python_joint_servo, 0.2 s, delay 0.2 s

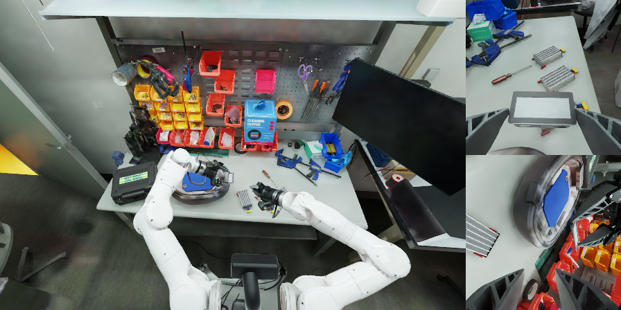R joints 34 -24 -24 -123 5 -1 30, 475 -26 215, 56 66 -51, 20 49 85, 29. L joints -37 -56 58 -58 -97 -10 -75, 542 107 208, 7 -81 -59, -99 -1 -10, 63. Camera -93 56 1112, 66 3 -75, 3 -100 0
right.servo_j([0.597, -0.413, -0.413, -2.145, 0.090, -0.016, 0.518])
right.gripper.move(0.029)
left.servo_j([-0.649, -0.974, 1.017, -1.013, -1.694, -0.183, -1.315])
left.gripper.move(0.063)

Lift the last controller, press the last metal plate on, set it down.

right.servo_j([0.552, -0.307, -0.426, -2.151, -0.409, -0.286, 0.290])
right.gripper.move(0.028)
left.servo_j([-0.491, -0.906, 0.883, -1.097, -1.659, -0.751, -1.210])
left.gripper.move(0.023)
